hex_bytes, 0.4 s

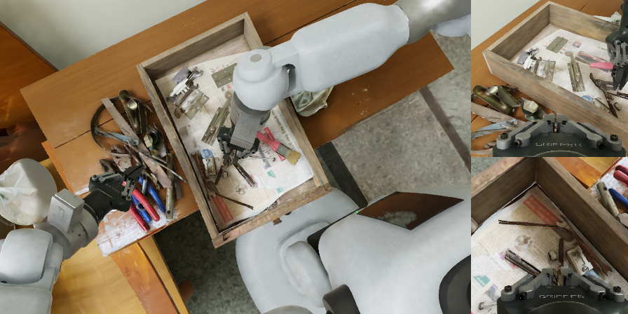R -15 849 133, -22 92 -33, -94 -11 32, 11. L -201 759 109, 37 71 60, 85 0 -53, 4. Camera 906, 0 99 17, 100 0 0

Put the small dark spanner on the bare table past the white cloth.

7F98468658877AC89BE1A800800800800800800F60
